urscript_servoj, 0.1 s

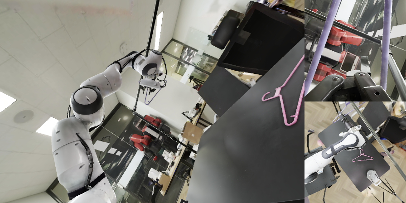R joints -18 30 14 -75 83 87 -37, 705 173 632, 3 100 0, -37 1 93, 38. Camera 24 -481 378, 68 71 19, 47 -23 -85
servoj([-0.3175, 0.5204, 0.2379, -1.3119, 1.4411, 1.5264, -0.6411])
rq_move(141)

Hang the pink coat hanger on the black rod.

servoj([-0.3314, 0.5324, 0.2343, -1.2967, 1.4368, 1.5027, -0.6367])
rq_move(140)
